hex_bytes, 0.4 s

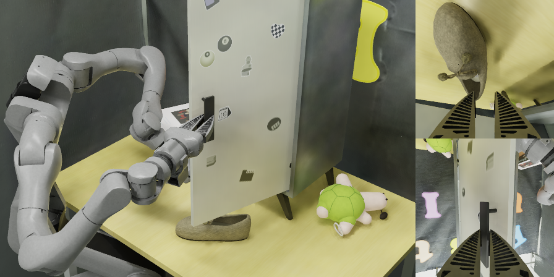R -2 897 1545, 44 0 90, -90 0 44, 17. L 32 1296 1723, 69 70 -16, 22 0 98, 40. Camera 1419, 0 53 85, 100 0 0

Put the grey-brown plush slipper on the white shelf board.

8037D17ED8057F97F1E8E7F37D78248008017FFAC3
